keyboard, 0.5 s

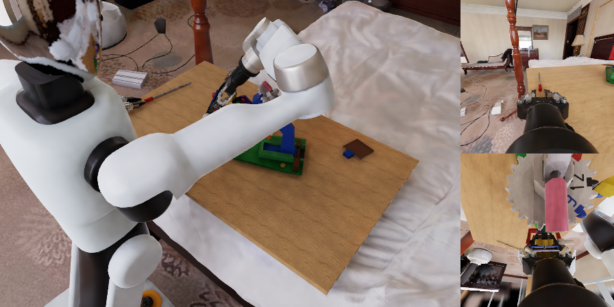R -51 719 969, -58 80 14, -23 0 -97, 88. L -351 891 1208, 75 27 61, 63 0 -78, 30. Camera 1003, 0 70 72, 100 0 0

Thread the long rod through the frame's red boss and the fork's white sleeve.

R> x41 L> d12 f5 w10
